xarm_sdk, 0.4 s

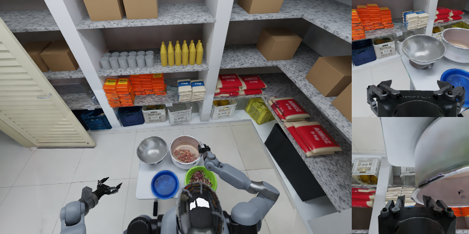R 598 -162 138, 83 6 -56, -8 100 0, 41. L 298 453 266, 73 -33 -59, -40 -92 2, 102. Camera -92 57 1283, 66 -1 -75, -5 -100 -3
right.set_servo_cartesian([598.1, -162.1, 137.8, -179.6, 56.3, -175.1])
right.set_gripper_position(340)
left.set_servo_cartesian([298.4, 453.0, 265.6, 178.0, -53.6, -22.1])
left.set_gripper_position(850)

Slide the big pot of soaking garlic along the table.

right.set_servo_cartesian([602.5, -161.0, 129.0, -179.8, 56.4, -175.2])
right.set_gripper_position(336)
